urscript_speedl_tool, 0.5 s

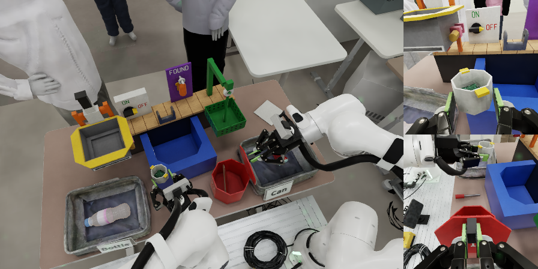R 171 733 338, -81 53 -26, -31 0 95, 15. L -138 786 289, -55 21 81, 83 1 56, 56. Camera 988, 0 86 50, 100 0 0

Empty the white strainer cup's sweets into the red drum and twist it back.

speedl(in_tool([0.000, 0.000, 0.000, 0.00, 0.00, 0.00]), a=5) # right
rq_move(255) # right
speedl(in_tool([-0.014, 0.186, -0.122, -0.47, -0.05, 0.49]), a=5) # left
rq_move(208) # left
